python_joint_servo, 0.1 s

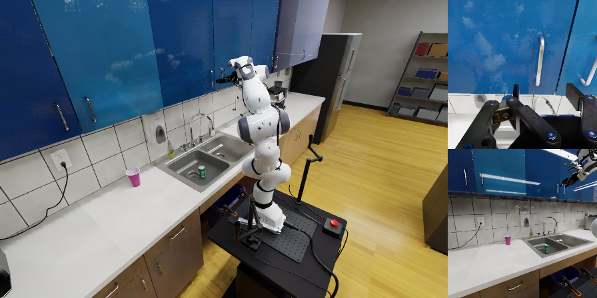R joints -70 -34 21 -120 81 127 101, 502 -257 673, 97 -1 -25, -1 -100 3, 70. Camera -358 853 977, 52 -69 -51, -80 -60 0
arm.servo_j([-1.218, -0.594, 0.374, -2.089, 1.417, 2.212, 1.758])
arm.gripper.move(0.070)

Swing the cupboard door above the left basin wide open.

arm.servo_j([-1.207, -0.586, 0.365, -2.084, 1.398, 2.222, 1.801])
